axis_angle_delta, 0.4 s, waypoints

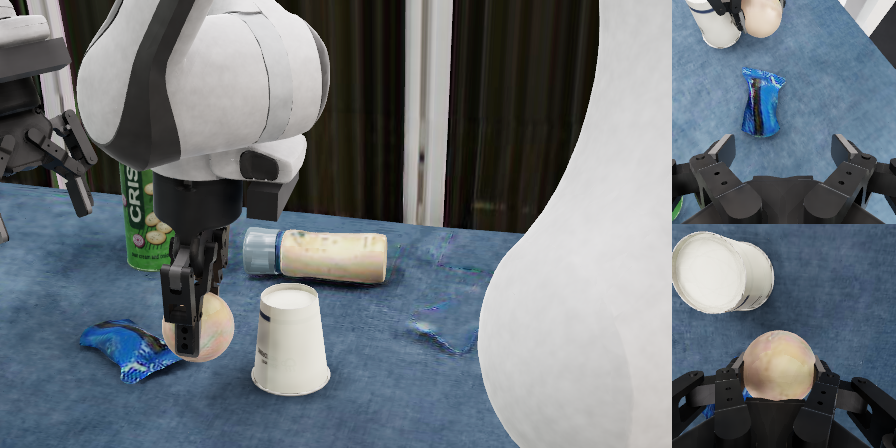R 379 145 79, 2 6 -100, -100 -6 -2, 51. L 450 324 129, -25 -40 -88, -85 52 0, 85. Camera -420 -162 550, 89 20 -41, 22 -98 0

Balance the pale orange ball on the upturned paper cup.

right position: 3.2 -4.1 7.8; rotation: -0.13 0.15 -0.98 6.3; gripper: 1.1
left position: 0.0 0.0 0.0; rotation: -0.94 0.03 0.33 0.1
